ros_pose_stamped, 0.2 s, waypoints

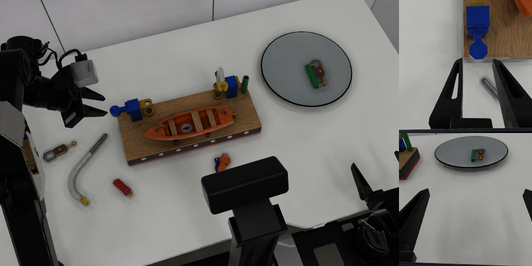R 117 -339 97, 100 1 -7, 0 -100 -5, 96. L 400 172 111, 1 -70 -72, -100 0 -2, 33. Camera -105 101 902, 43 -13 -89, -28 -96 0
right_pose: {position: {x: 0.1170, y: -0.3393, z: 0.0974}, orientation: {x: -0.732, y: 0.016, z: -0.681, w: 0.020}}
right_gripper: {position: 0.0964}
left_pose: {position: {x: 0.3997, y: 0.1716, z: 0.1106}, orientation: {x: 0.652, y: -0.658, z: 0.272, w: 0.261}}
left_gripper: {position: 0.0335}

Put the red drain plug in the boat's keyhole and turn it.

right_pose: {position: {x: 0.1207, y: -0.3442, z: 0.1002}, orientation: {x: -0.739, y: 0.036, z: -0.672, w: 0.018}}
right_gripper: {position: 0.0565}
left_pose: {position: {x: 0.3949, y: 0.1761, z: 0.1167}, orientation: {x: 0.672, y: -0.644, z: 0.267, w: 0.249}}
left_gripper: {position: 0.0340}
